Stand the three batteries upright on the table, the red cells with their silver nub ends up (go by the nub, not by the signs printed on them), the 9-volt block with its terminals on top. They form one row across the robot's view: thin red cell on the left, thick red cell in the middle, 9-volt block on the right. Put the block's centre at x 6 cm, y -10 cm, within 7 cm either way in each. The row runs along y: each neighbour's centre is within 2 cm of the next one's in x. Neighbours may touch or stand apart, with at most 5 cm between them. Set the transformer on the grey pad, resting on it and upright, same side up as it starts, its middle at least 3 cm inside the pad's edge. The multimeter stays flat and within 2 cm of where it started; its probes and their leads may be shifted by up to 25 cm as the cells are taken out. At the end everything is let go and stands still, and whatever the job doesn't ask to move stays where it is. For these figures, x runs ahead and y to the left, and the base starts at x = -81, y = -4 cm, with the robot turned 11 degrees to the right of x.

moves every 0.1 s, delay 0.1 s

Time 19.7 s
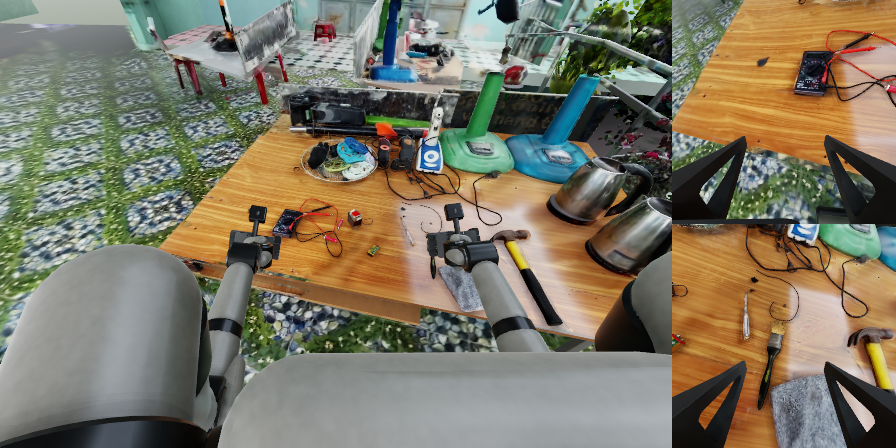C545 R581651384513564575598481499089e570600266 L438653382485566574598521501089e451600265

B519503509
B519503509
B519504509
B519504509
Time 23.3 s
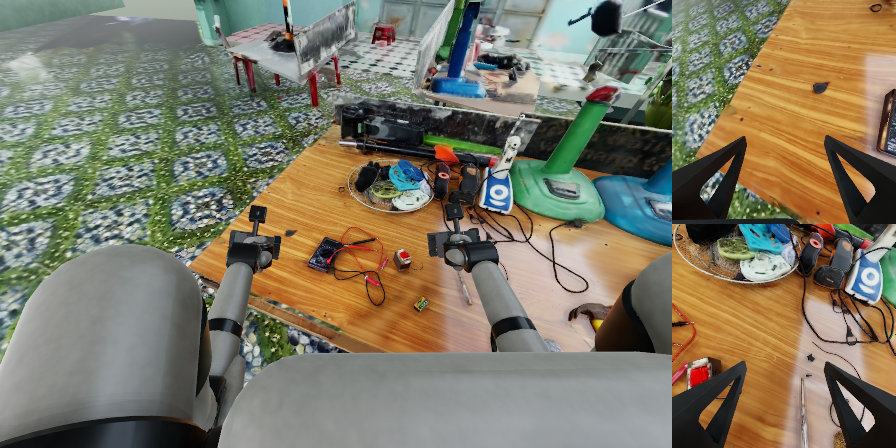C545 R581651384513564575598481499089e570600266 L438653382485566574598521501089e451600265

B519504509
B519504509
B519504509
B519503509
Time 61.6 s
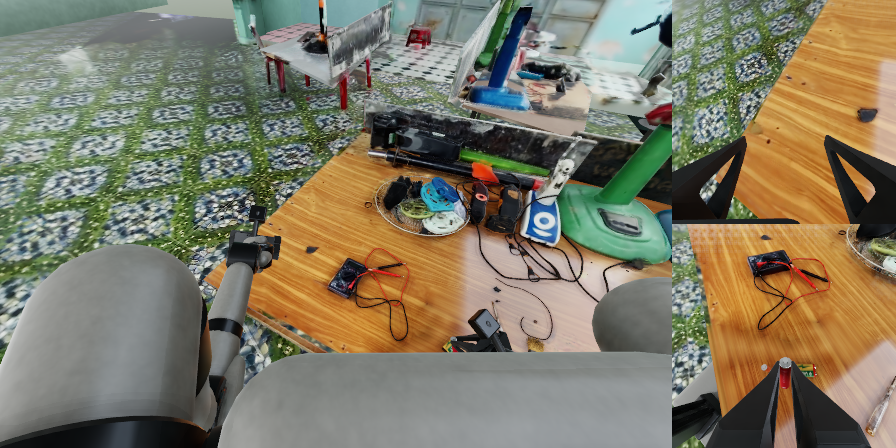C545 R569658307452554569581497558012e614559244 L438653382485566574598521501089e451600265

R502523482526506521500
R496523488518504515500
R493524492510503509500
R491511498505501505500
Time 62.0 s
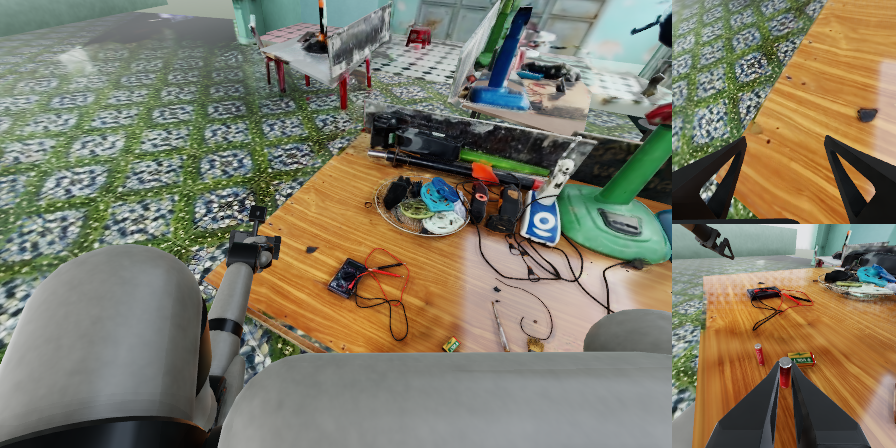C545 R570668300448524582584500554012e604581232 L438653382485566574598521501089e451600265

R496500505502502502500
R499496504
R500497503
R501498502
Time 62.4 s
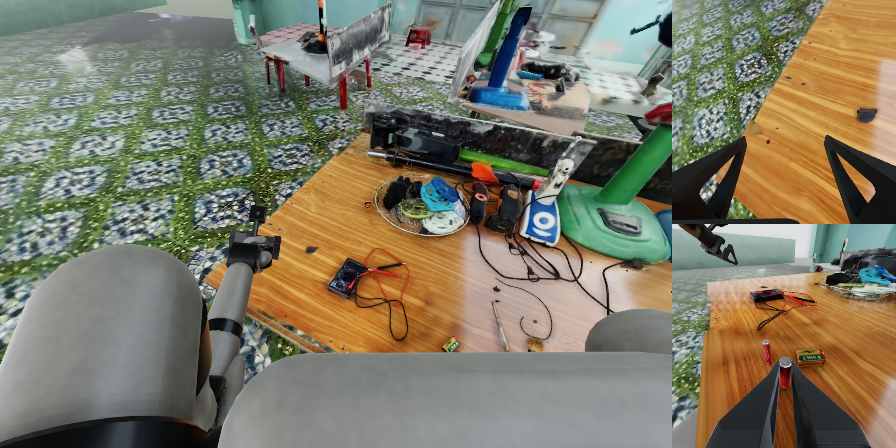C545 R569669300448522583585500553012e600585231 L438653382485566574598521501089e451600265

R501498502
R500498501
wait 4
R501501500
R501504500
R501506499
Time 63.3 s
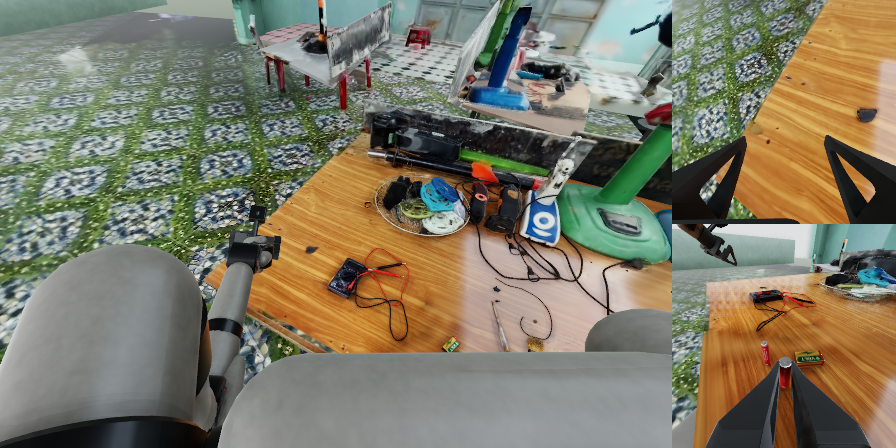C545 R570669300448522583585500553012e599586231 L438653382485566574598521501089e451600265

R499505500
R500504501
R501505501
R501506500
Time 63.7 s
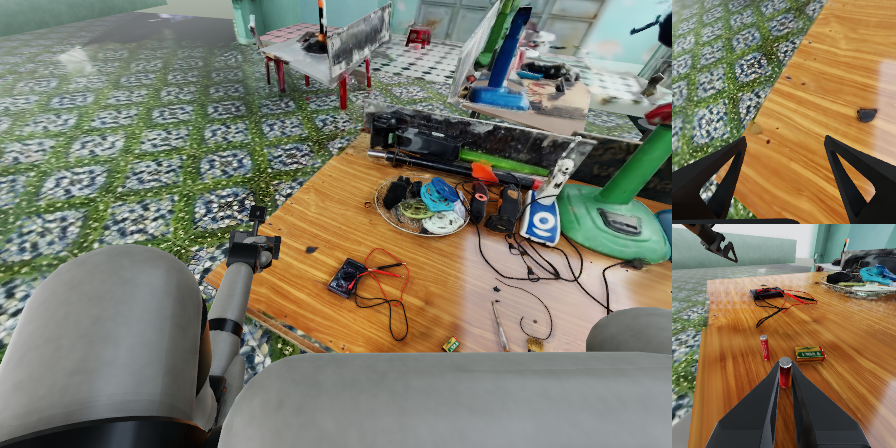C545 R570671301447520583584499554012e598588231 L438653382485566574598521501089e451600265

R500505499
R501505498
R501505497
R501505497
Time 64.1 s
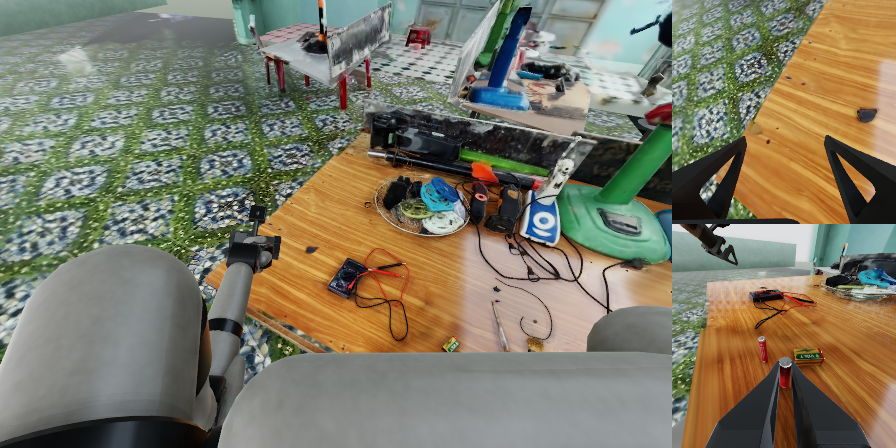C545 R570671301447519583584499554012e596589231 L438653382485566574598521501089e451600265

R501505497
R501505497
R501505497
R501505497
R501505497
R501505497
R501505497
R501505497
R501505497
R501505497
R501504497
R501503498
R501503498
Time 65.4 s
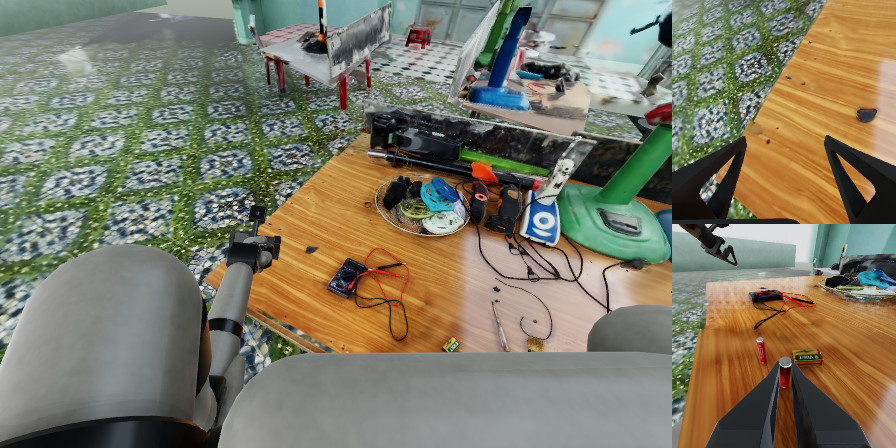C545 R570671302448519583584499553012e596589231 L438653382485566574598521501089e451600265

R501503498
R501503498
R501503498
R501503498
R501503498
R501503498
R501503498
R501503498
R501503498499500500526
R501503498499500500526
R499499499501500501517
R497495502
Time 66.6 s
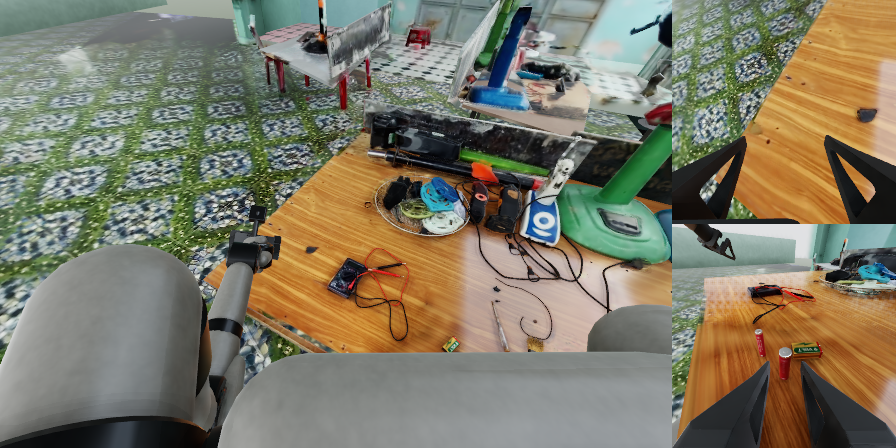C545 R571673301448521583585499553036e596590231 L438653382485566574598521501089e451600265

R498496501
R500497500
R500498500
R500498500
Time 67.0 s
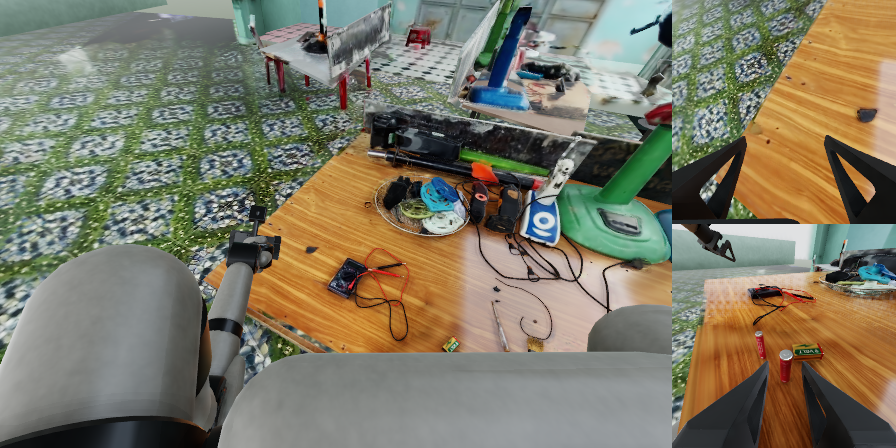C545 R571672301448520583585500553037e595590231 L438653382485566574598521501089e451600265

hold
hold
hold
R503498494
R506497489
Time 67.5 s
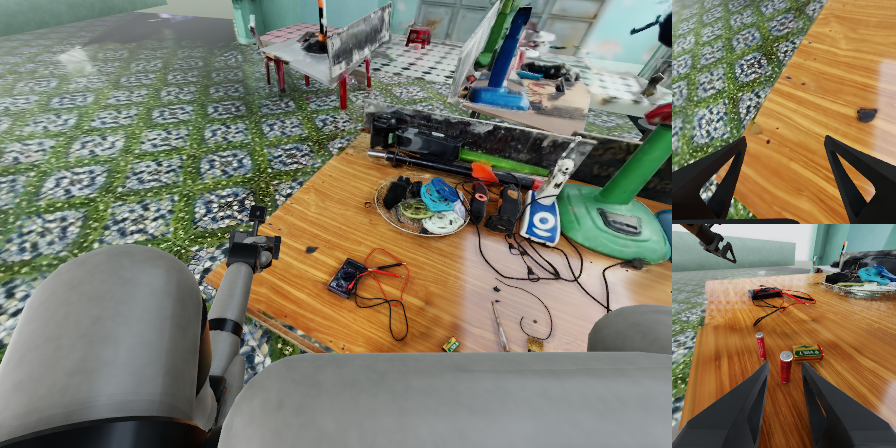C545 R571672301448519583585500553037e596590231 L438653382485566574598521501089e451600265

R508497485
R509496485498499499500
R508483488497499498500
R507471491496500497500
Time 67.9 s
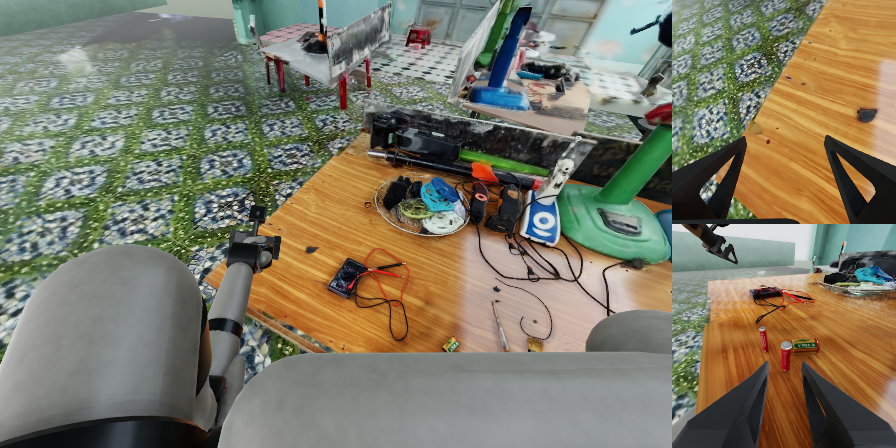C545 R574668297449519584586500552037e601583231 L438653382485566574598521501089e451600265

R504465495490498493500
R501462497486497490500
R499467502488497491500
R501478505491497492500
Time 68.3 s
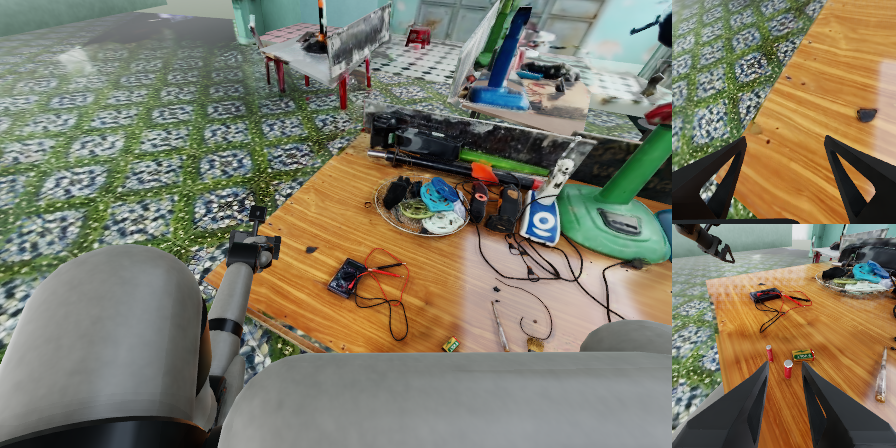C545 R572654296451536579585501552037e614565237 L438653382485566574598521501089e451600265

R502489504495499495500
R502496500498500498500
R503501498
R502501498
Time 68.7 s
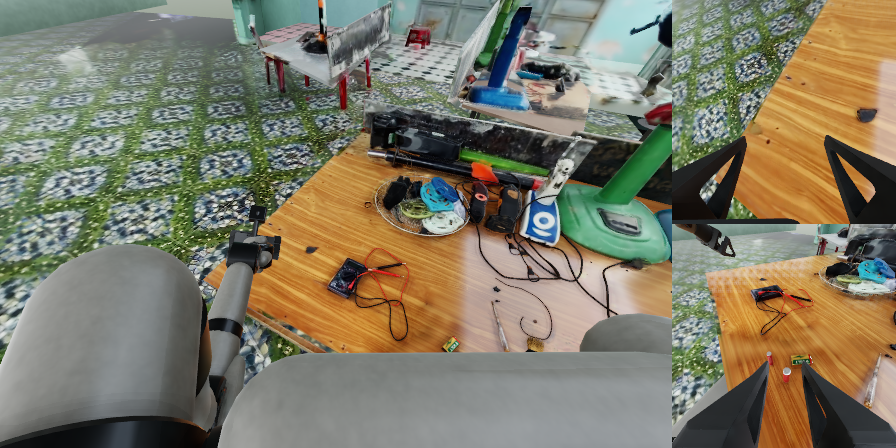C545 R572651297451539578585500553037e617557242 L438653382485566574598521501089e451600265

R502501498
R502501498
R502501499
hold
hold
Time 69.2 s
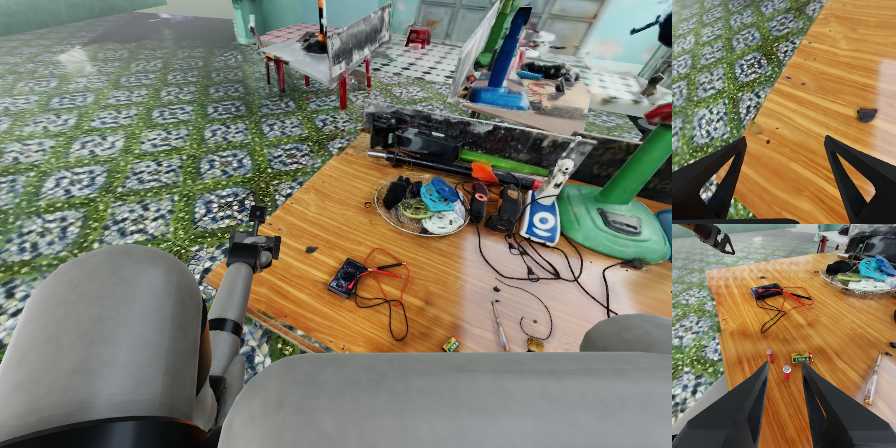C545 R573652297451541577585500553037e617557241 L438653382485566574598521501089e452600265

B498496495
B496492489
B493488484
B491485483
B490484482
B490484482
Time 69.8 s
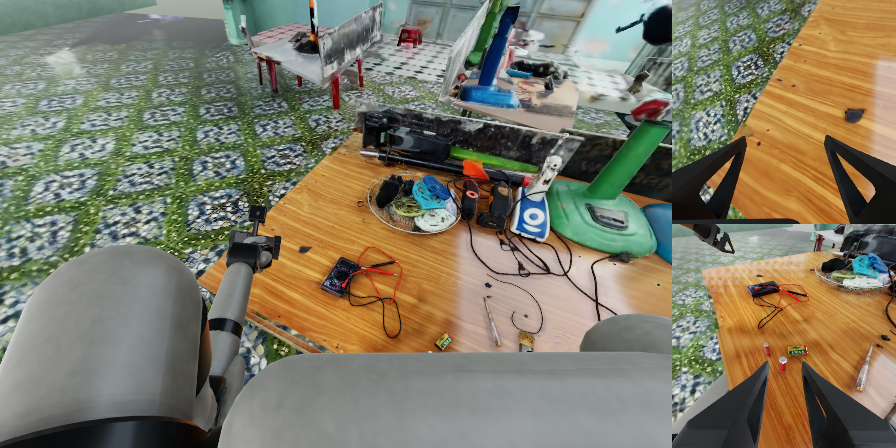C545 R573652297452541577585500553037e617557242 L438653382485566574598521501089e451600265

B490484482
B489484482
B489484482
B489484482
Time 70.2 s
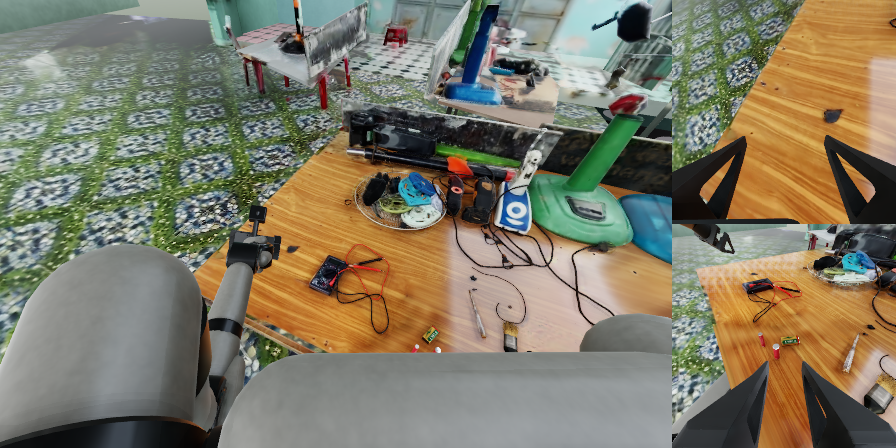C545 R573652297452541577585500553037e617557242 L438653382485566574598521501089e451600265

B489484482
B489484482
B489484482
B489485482
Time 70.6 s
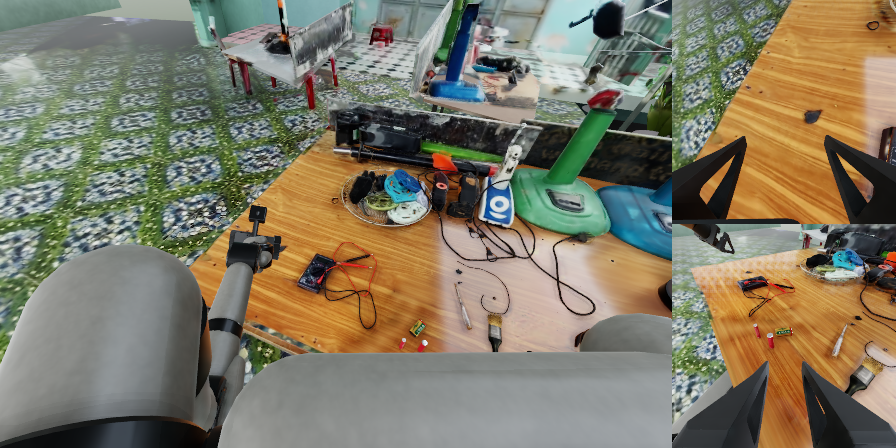C545 R573652297452541577585500553037e617557242 L438653382485566574598521501089e451600265

B489485482
B489485482
B489484482
B489484482
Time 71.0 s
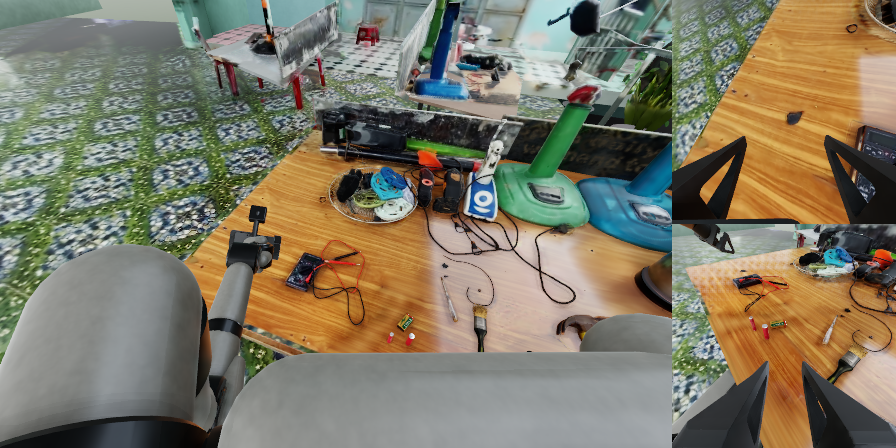C545 R573652297452541577585500553037e617557242 L438653382485566574598521501089e451600265

B489484482
B489484482
B489484482
B489484482
